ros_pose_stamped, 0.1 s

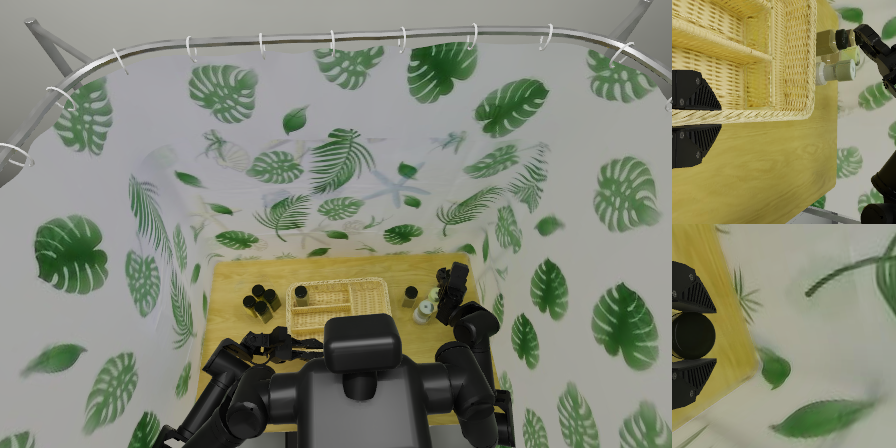R 412 -403 107, 73 -34 -60, -42 -91 -1, 44. L 182 90 75, 0 -87 -50, -100 0 0, 13. Camera -104 44 1245, 56 -3 -83, -7 -100 -2
right_pose: {position: {x: 0.4115, y: -0.4028, z: 0.1073}, orientation: {x: 0.872, y: -0.195, z: 0.438, w: 0.095}}
right_gripper: {position: 0.0442}
left_pose: {position: {x: 0.1821, y: 0.0903, z: 0.0754}, orientation: {x: 0.612, y: -0.611, z: 0.357, w: 0.353}}
left_gripper: {position: 0.0129}

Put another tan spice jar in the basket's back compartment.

right_pose: {position: {x: 0.4093, y: -0.4028, z: 0.1130}, orientation: {x: 0.875, y: -0.193, z: 0.433, w: 0.095}}
right_gripper: {position: 0.0303}
left_pose: {position: {x: 0.1820, y: 0.0905, z: 0.0751}, orientation: {x: 0.612, y: -0.612, z: 0.356, w: 0.353}}
left_gripper: {position: 0.0069}
